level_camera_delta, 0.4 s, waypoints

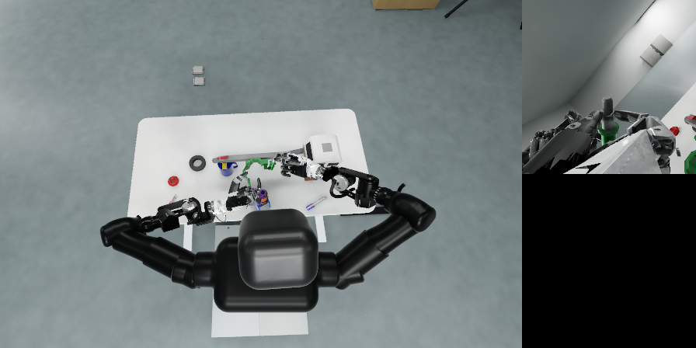R 63 858 385, -95 -26 16, -9 75 66, 13, tips -17 124 197, -18 158 214, -29 117 165, -49 121 160, -70 124 156. L -18 817 294, 45 -39 80, 89 17 -41, 37, tips 19 101 206, 21 168 209, 30 114 158, 51 119 153, 72 125 149. Camera 1207, 1 94 35, 100 -1 0

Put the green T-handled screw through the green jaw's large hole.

R490455496508498513487t500500500i500500500 L517509502493503493498t500500500i500500500m500500500
